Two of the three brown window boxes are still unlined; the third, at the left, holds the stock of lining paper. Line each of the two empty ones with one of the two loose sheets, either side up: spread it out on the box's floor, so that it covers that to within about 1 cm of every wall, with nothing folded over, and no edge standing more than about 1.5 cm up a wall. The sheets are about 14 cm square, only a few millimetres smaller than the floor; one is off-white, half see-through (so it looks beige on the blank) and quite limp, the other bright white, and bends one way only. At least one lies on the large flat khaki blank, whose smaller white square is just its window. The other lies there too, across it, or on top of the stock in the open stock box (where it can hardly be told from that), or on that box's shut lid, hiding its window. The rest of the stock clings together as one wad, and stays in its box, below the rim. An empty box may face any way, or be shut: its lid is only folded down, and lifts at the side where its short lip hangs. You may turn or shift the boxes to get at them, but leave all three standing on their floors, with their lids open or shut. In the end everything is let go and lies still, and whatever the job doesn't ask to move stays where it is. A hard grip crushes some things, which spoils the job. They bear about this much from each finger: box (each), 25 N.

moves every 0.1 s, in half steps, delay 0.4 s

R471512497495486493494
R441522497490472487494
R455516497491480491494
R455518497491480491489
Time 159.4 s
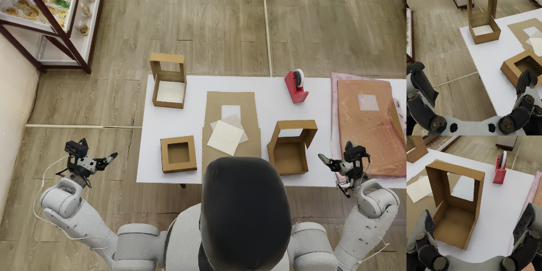C571 R627746324466525590593498536121e615758206 L407742323535529589593499464120e432764220

R441524497488472487490
R455518497493480491495e538466495
R455518495493480491491e540462497
R441530493486472486494
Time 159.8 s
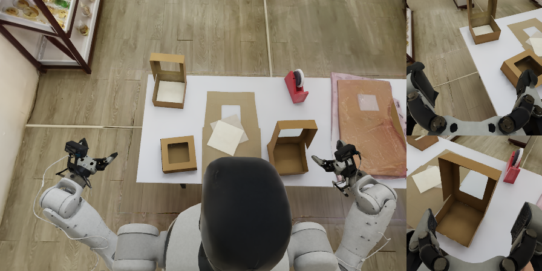C571 R619748324456532584587494549113e619755206 L407742323535529589593499464120e432764220

R455518495491480489495
R455518495493480491490
R441524495488472487494
R457516497491478491494e539462521
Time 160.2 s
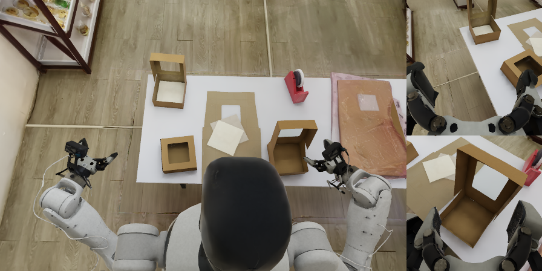C571 R607753323444543571575491565099e627748207 L407742323535529589593499464120e432764220

R457516497493478491490e539456525
R443528495488472485494
R457520495491480489495
R457516497495480489489
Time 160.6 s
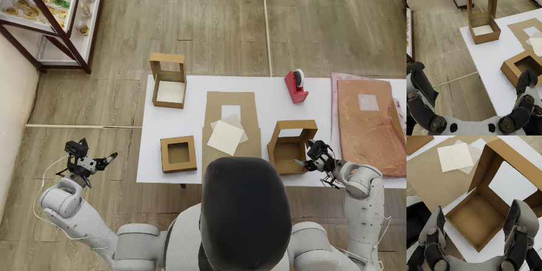C571 R598756323437550559564490576091e634742212 L407742323535529589593499464120e432764220

R441522495492472487494
R457516497495480491494e531450540
R461518497495480489489e530438547
R447526494494472483494
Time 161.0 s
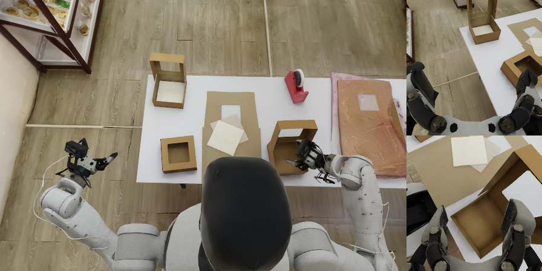C571 R590760322434558547552490585081e640735218 L407742323535529589593499464120e432764220

R461518497496480486495
R466518498498480484490
R445524499498472482494
R473524493496478480494e478324603
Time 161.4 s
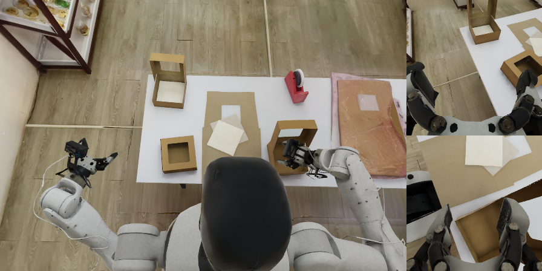C571 R579763322432565534536490593069e646723228 L407742323535529589593499464120e432764220

R455538497496472480489e457400610
R444538505498468482494
R440538518500466480488
R444540523501466478490
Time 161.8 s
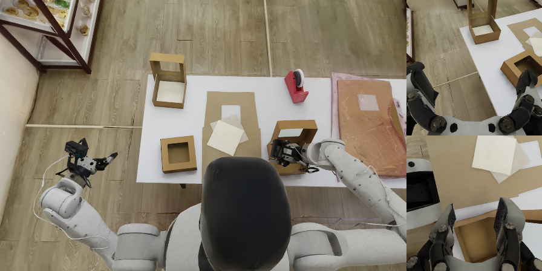C571 R571765322434571524522487597060e648694245 L407742323535529589593499464120e432764220

R445540531504466479488
R446538533506466481490
R466524520503480488493
R466522520503480490489
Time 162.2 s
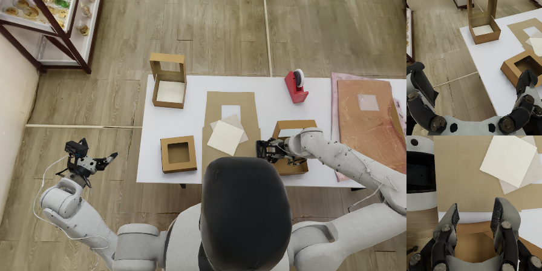C571 R560772325440580510499486599047e637679267 L407742323535529589593499464120e432764220

R457530529506472485491
R464522521505480491495
R464524521507480491500
R458530531510474487500
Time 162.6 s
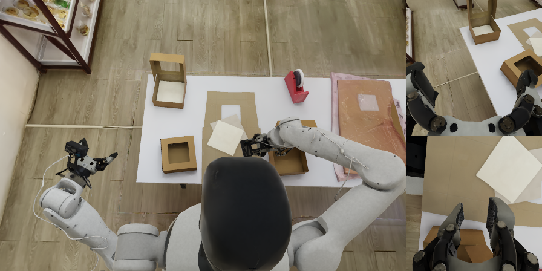C571 R551779331450586501476484596031e623677284 L407742323535529589593499464120e432764220

R464520521507480491500
R464522521507480491500
R457530529511472489500
R462520521507480493500
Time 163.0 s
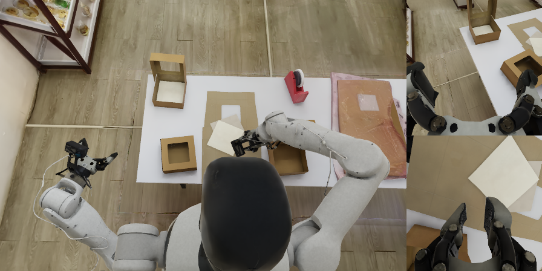C571 R544783336456590499461482590027e613678292 L407742323535529589593499464120e432764220

R464524521509482493500
R456530532513474490500
R464522519507480493500e440506518
R466522520509480493500e435506514
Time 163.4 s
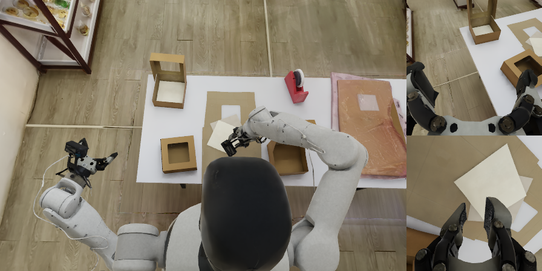C571 R536788341463593498445480581027e602681299 L407742323535529589593499464120e432764220

R460528535515474488500
R466522522509482491500
R470522518507484493500
R469524524509480491500
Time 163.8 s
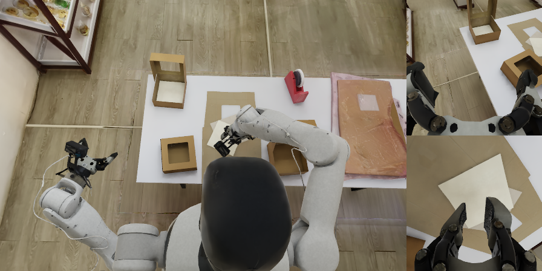C571 R529793345468595499432478570027e591685302 L407742323535529589593499464120e432764220

R466524520509480493500e436516502
R481516510505488495500e453504498
R489512511505490493495
R486510516505490495495
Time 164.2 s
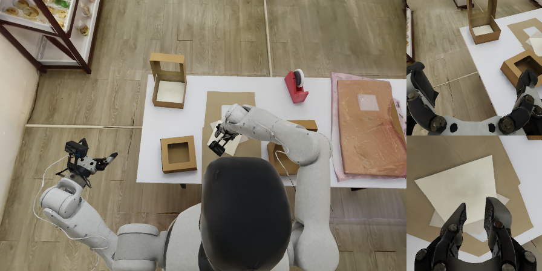C571 R522797351474597503421477558027e580688304 L407742323535529589593499464120e432764220

R483512512503490496500
R487510510503492496500
R491508507504494498500
R493508505502494498500
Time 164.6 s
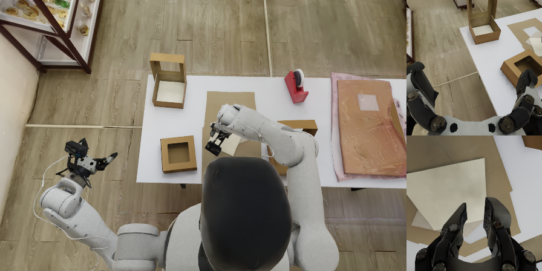C571 R518800354477597504415478549024e571690304 L407742323535529589593499464120e432764220

R493508505502494498500e477506497
R491508507504494498500e475506497
R493508507504494498500
R495504505
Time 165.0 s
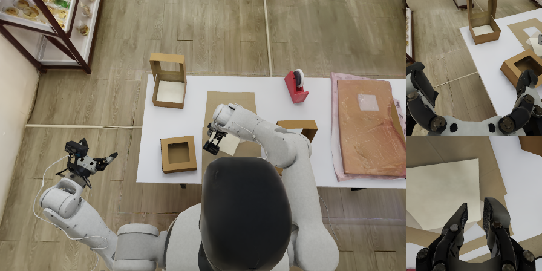C571 R515801356479598506412479543022e567692304 L407742323535529589593499464120e432764220

hold
hold
hold
hold
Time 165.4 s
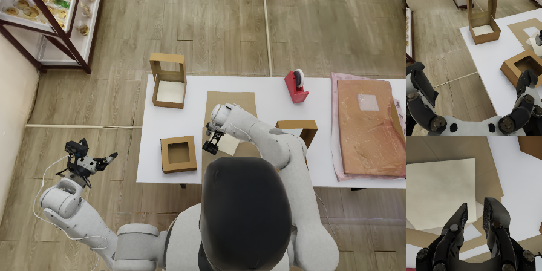C571 R513803357480598507411479539022e564693304 L407742323535529589593499464120e432764220

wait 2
R500506500
R500512500
R500514500
R500512500
R500512500
R500512500
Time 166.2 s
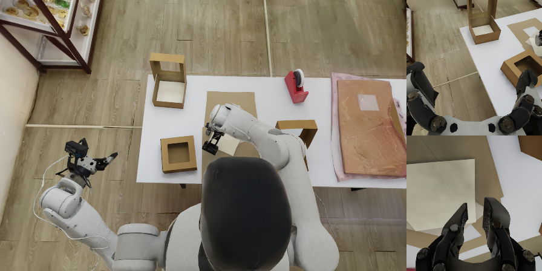C571 R513803357480598507410479539022e563694304 L407742323535529589593499464120e432764220

R500512500
R498512500500500498500
R498512500
R500514500
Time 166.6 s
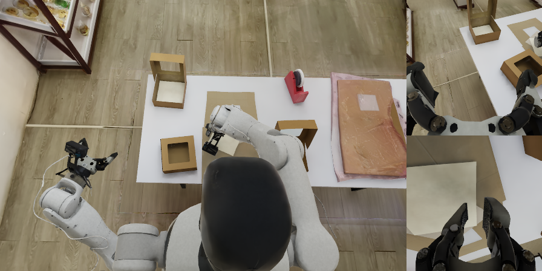C571 R513806357480598507410479539022e563696304 L407742323535529589593499464120e432764220

R502514500
R500508500
R498506500
R500506500
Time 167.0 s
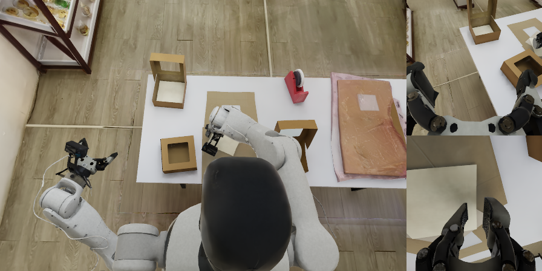C571 R513808357481598507410480539022e562698304 L407742323535529589593499464120e432764220

R500506498
R500508500
R500508500
R500500500
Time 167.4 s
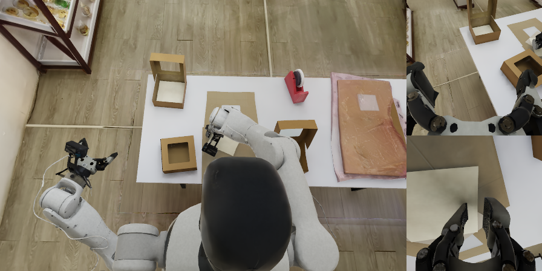C571 R513810357481598506410480539022e561700304 L407742323535529589593499464120e432764220

R500500500
hold
hold
R500502498500500500494
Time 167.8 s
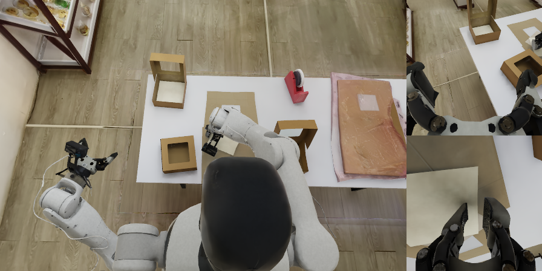C571 R513811357481598507410480539022e561701303 L407742323535529589593499464120e432764220

R500504498500500500494
R500504498500500500489
R500502500500500500491
R500502500500500500492
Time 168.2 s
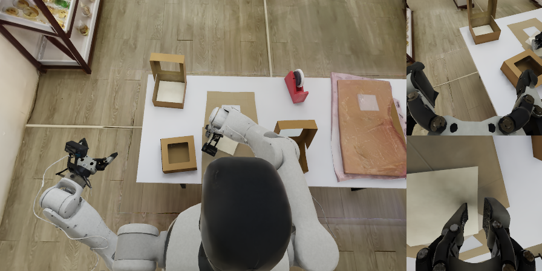C571 R513811357481598507410480539021e561701303 L407742323535529589593499464120e432764220

R502500500500500500495
R502500500500500500495
R500500500500500500495
R500500500500500500504
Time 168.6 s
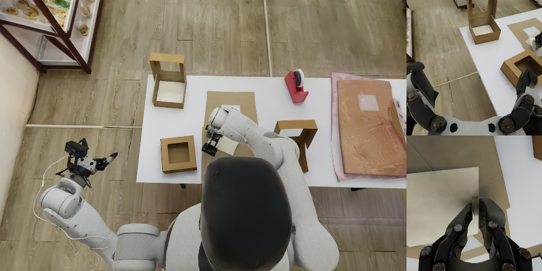C571 R513811357481598507410480539009e561701303 L407742323535529589593499464120e432764220

hold
R504482500500500500507
R506464499
R506452501
R504450501
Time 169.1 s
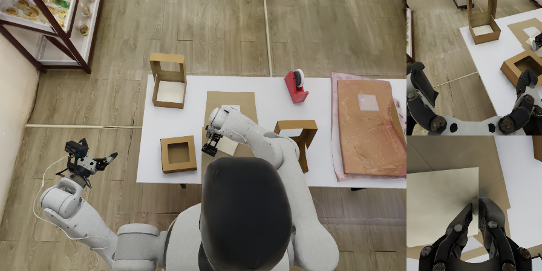C571 R513811357481598507410480539008e561700303 L407742323535529589593499464120e432764220

R502468502
R499486504
hold
hold
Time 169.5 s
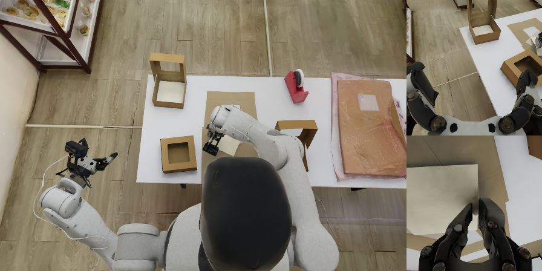C571 R514805356481598506410480539008e563696304 L407742323535529589593499464120e432764220

hold
hold
hold
hold
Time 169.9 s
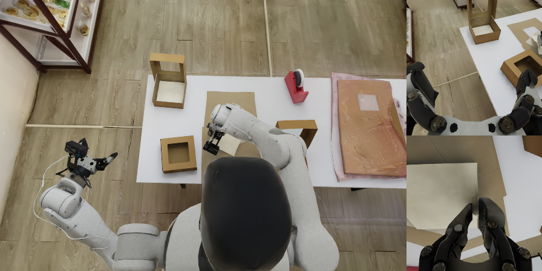C571 R515802357481598507410480539008e564692303 L407742323535529589593499464120e432764220

hold
R511454495
R523408489498502500500
R543390487500502498500
R556400479
R567424472500500496500
R573440469
R573460469
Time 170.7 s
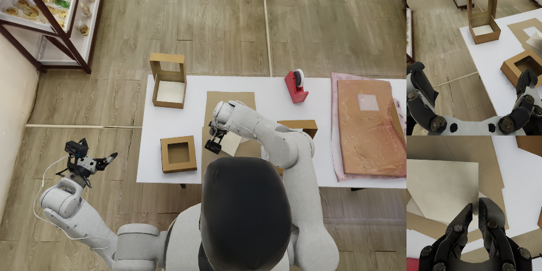C571 R518791355481598505410481540008e568683302 L407742323535529589593499464120e432764220

R569472473500500496500
R550484480
R536462483
R534440484498500496500
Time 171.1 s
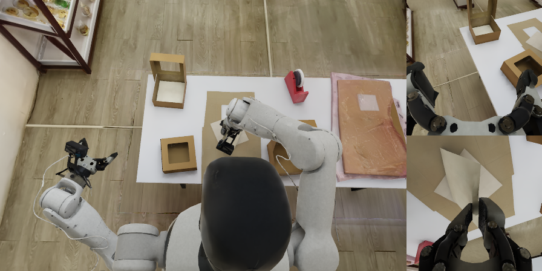C571 R531777349483598505410482540008e578667297 L407742323535529589593499464120e432764220

R528440484500504496500
R520452481
R524456467500506498500e501454458
R529454458500510496500e500448448
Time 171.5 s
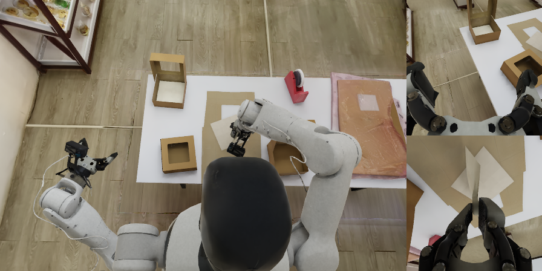C571 R540770344485599503410485540008e585660291 L407742323535529589593499464120e432764220

R538448447499512494500
R543442436498514496500
R546438432500516496500
R546438430500516496500e504444403
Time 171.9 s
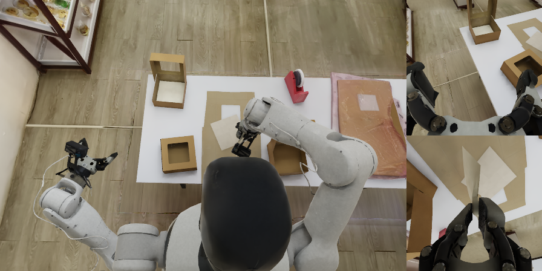C571 R545760338486599503411486544008e587651283 L407742323535529589593499464120e432764220

R546438430500516496500e493448396
R552440435501516494500
R556454447500516496500
R555468459498516498500e495480430
